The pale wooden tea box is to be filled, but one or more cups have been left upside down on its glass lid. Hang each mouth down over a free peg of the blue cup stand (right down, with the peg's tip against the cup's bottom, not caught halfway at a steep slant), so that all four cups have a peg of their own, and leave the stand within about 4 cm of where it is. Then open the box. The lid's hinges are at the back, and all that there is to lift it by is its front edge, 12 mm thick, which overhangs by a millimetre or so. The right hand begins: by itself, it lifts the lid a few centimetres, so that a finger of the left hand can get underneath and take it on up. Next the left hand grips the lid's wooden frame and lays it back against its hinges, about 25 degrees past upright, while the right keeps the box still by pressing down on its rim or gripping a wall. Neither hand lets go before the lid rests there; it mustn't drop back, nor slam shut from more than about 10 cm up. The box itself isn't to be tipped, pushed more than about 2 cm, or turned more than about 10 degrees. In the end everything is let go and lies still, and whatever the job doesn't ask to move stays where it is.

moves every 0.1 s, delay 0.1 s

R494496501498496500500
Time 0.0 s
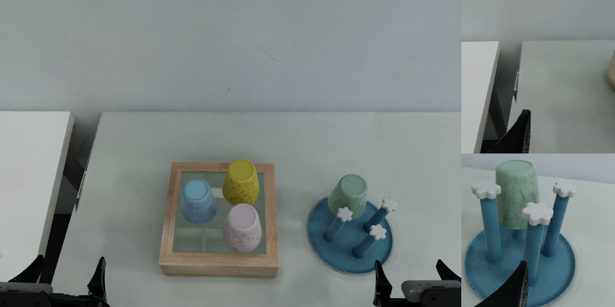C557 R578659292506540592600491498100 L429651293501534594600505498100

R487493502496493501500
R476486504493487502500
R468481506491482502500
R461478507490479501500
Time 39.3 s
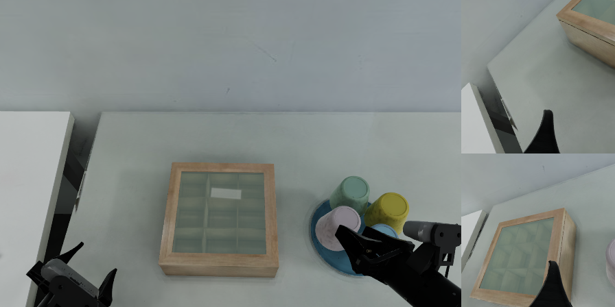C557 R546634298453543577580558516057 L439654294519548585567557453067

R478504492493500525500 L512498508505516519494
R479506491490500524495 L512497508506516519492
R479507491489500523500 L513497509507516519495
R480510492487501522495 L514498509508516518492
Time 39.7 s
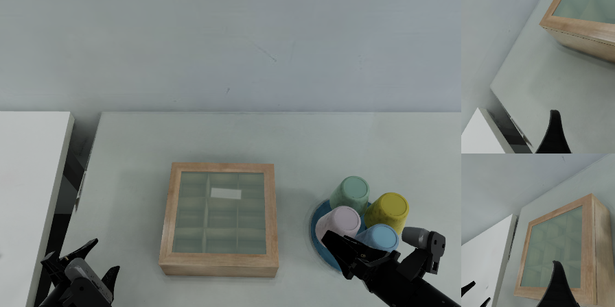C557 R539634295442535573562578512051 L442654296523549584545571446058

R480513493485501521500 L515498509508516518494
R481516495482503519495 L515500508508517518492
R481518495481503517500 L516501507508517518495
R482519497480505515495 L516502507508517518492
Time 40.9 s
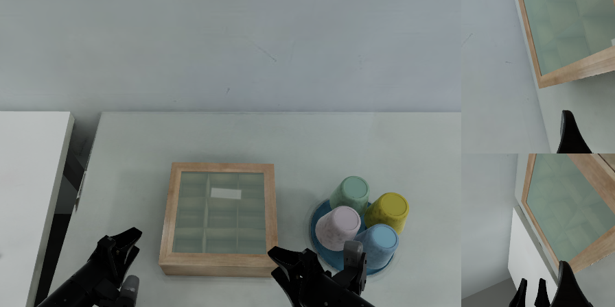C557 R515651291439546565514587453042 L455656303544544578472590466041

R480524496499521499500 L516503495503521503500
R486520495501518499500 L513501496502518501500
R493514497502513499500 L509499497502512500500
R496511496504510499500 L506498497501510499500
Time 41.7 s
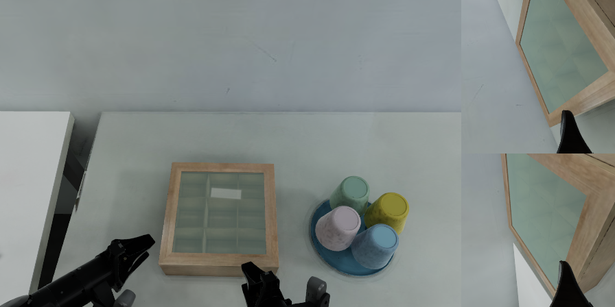C557 R505662288460547579501586450042 L460657300564543564461590479041

R500507496505506498500 L503498497500506497500
R500507496504506498500 L502498497500506497500
R501506496504505498500 L502498497500505497500
R502504497503503498500 L502498499500504498500
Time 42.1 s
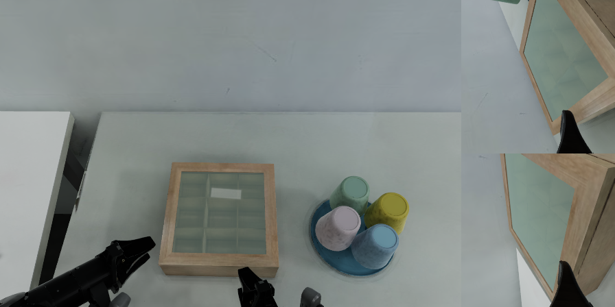C557 R504664287466544583499588453042 L461656299569541560462591481041

R503503499503502498500 L502499500
R504502500502501498500
R504501500
R504501500
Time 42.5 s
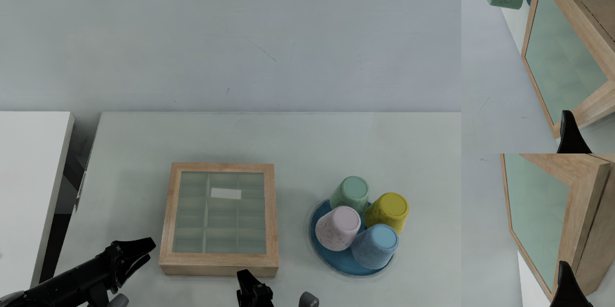C557 R503665286467543584498589454042 L462656298571540558463591482041

R504501500
R504501500
R503501501
R502501501
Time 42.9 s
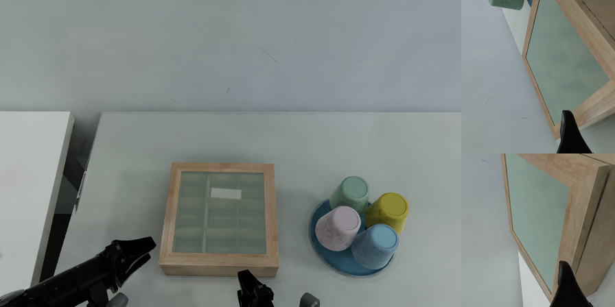C557 R504665286468542585498589455042 L462656299571540558463591482041

R502501500
hold
hold
hold
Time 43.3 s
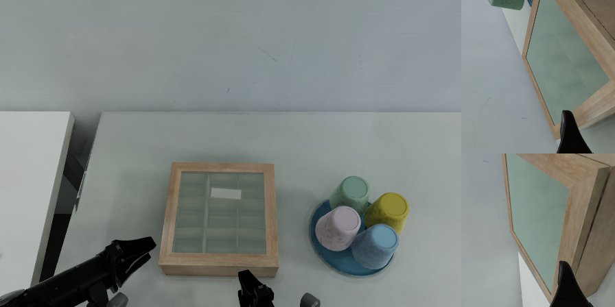C557 R504665286468542585498589455042 L462656299571540558463591482041

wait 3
R500503505
R499506509
R498509515
R497511519
R496508519
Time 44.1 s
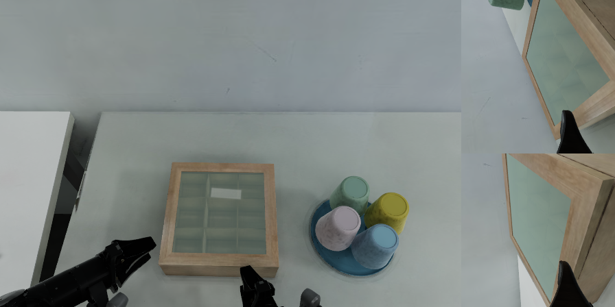C557 R505667289469542586500590456042 L462656299571540558463591482041

R496505517
R496503510499499501495
R497503505499499501495
R498502501499499501490
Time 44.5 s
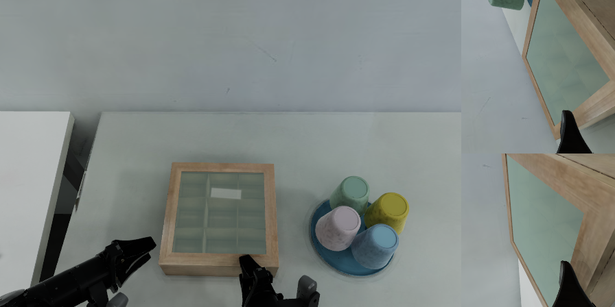C557 R505668294469542586500590456039 L462656299571540558463591482041

R498502500498500501490
R498502500498500501490
R498501500499500501490
R498500501499500501490
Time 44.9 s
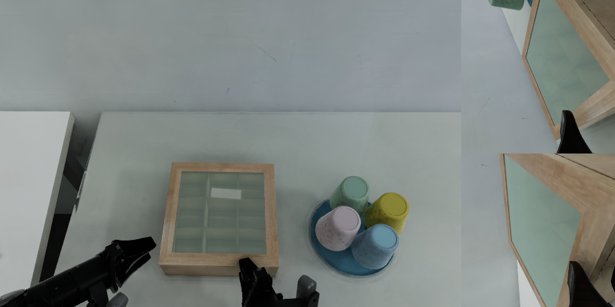C557 R505669294469542585500590456025 L462656299571540558463591482041

R499500501500500501490
R499500501499500501490
R499501500499500501491
R500503500499500500492
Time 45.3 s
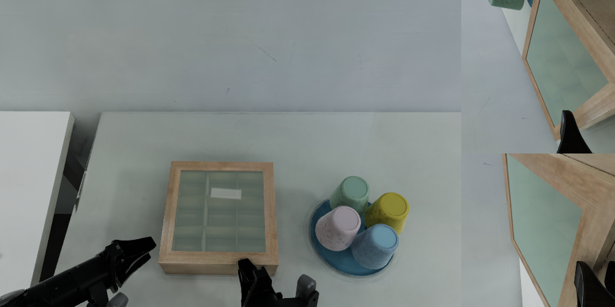C557 R504668294468541586499590457014 L462656299571540558463591482041

R500504499
R500504499
R500504499
R500499500498500500505
R500495500
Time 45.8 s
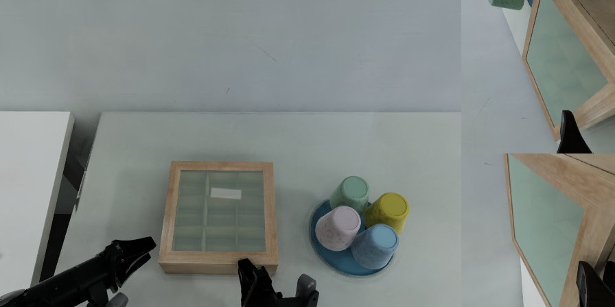C557 R504668295468541586499590457012 L462656299571540558463591482041

R500485501
R500475502
R500467503
R500461505
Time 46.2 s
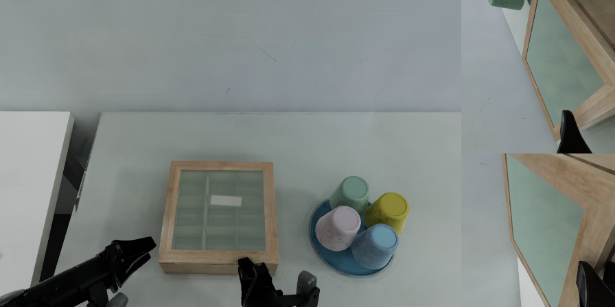C557 R504665295468545584499588453012 L462656299571540558463591482041

R500467505504500500500
R500476504505500500500
R500482504505501501500
R500484504505501501500
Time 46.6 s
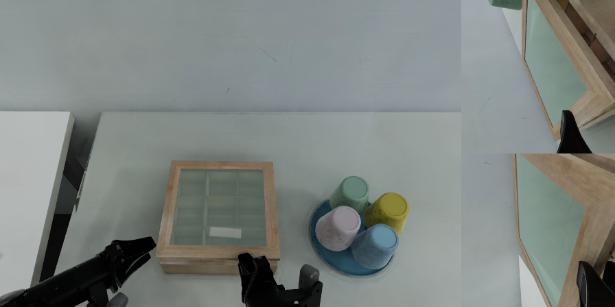C557 R504660295468546583500587451012 L462656299571540558463591482040

R500484503505501501500
R500484503505501501500
R500486503504501501500
R500490503504501501500
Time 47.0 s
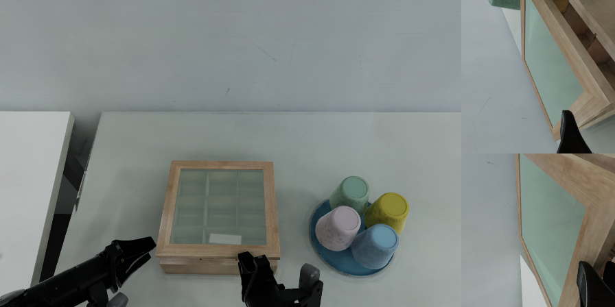C557 R504659295468545583500588452012 L462656299571540558463591482040

R500493502
R500496501
hold
hold
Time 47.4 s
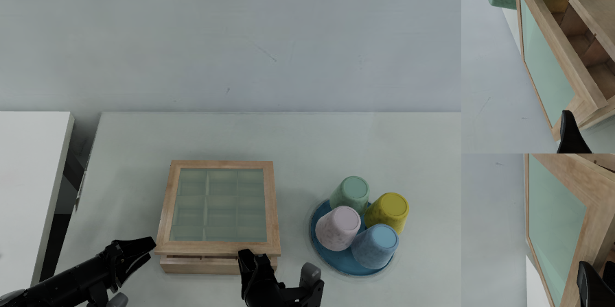C557 R504657296468543585499589455011 L462656299571540558463591482040

hold
hold
L503502504
L507504508
L512508515501498500500
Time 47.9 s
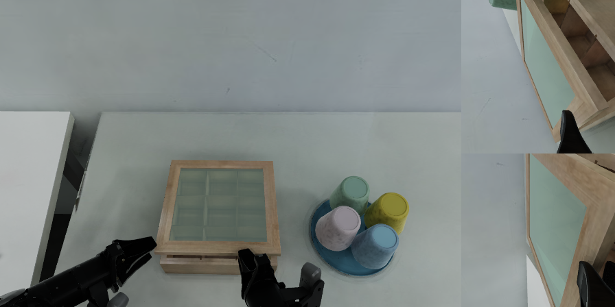C557 R504656296468542585499589455011 L463656299572539557464592483040

L515512520501497501500
L515513521500497502500
L514513520500497502500
L509503514499498501500
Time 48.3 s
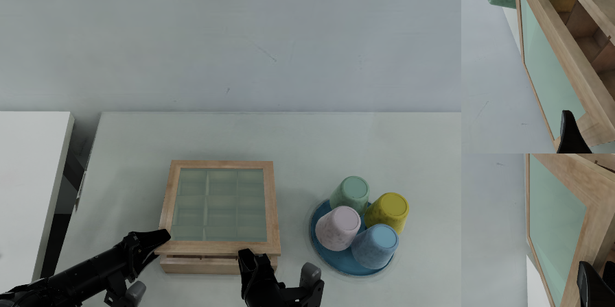C557 R504656296468542585499589455011 L467659303572539557465592482040

L503494509499498500500
R500501500500500500514 L500492505497499499500
R500501500500500500513 L500493501497499498500
R500501489499499500508 L500494500496500497500
